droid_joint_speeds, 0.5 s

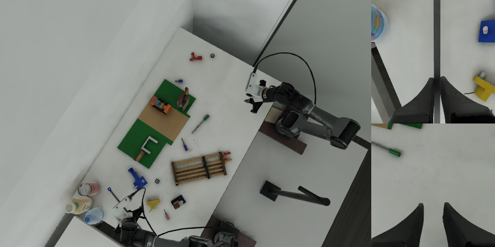R joints -7 56 -40 12 54 -24, 216 -291 162, 43 7 -90, 18 -98 1, 23. L joints 19 111 -84 -13 55 44, 414 405 89, 25 -6 -97, -33 -94 -3, 6. Camera 291 131 1440, 8 -14 -99, -86 -50 0

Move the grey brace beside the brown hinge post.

[-0.04, -0.04, 0.03, 0.00, 0.00, 0.00, 0.75, -0.13, -0.38, 0.23, 0.00, 0.09, 0.24, 1.00]
